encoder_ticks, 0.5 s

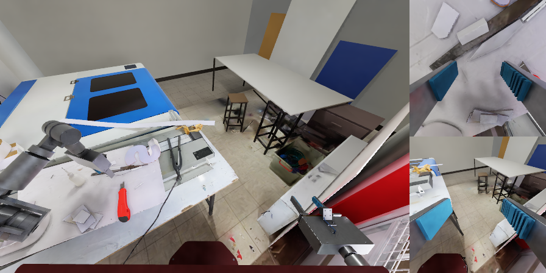R joints 47 -94 80 122 -33 -14 -155, 267 -384 105, 93 1 -38, 0 -100 -1, 74. L joints -120 -58 114 -95 -41 106 -7, 411 475 51, 6 -2 -100, -30 -95 0, 65. Torso joints 403. Base. Camera 59 0 648, 71 0 -70, 0 -100 1
2587,979,2960,3439,1675,1893,289,74,686,1389,3348,965,1580,3249,1968,65,403,0,0,2048

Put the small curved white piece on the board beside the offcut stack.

2587,979,2960,3439,1675,1893,289,74,530,1265,3375,1255,1663,3225,1784,64,403,0,0,2046
